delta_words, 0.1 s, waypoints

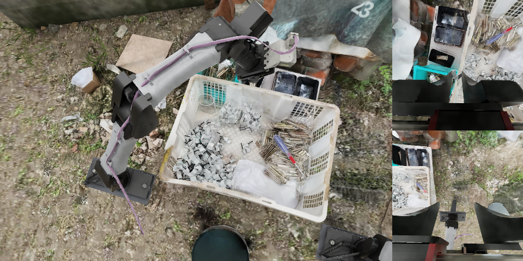R 462 561 99, 12 87 47, 96 1 -28, 87. L 70 762 333, 53 84 -8, -7 -5 -100, 23. Camera 1196, -13 97 22, 99 13 0

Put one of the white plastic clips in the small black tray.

R right 0 tipaway 0 L right 12 down 7 away 43 cw 4 tipright 6 close 23
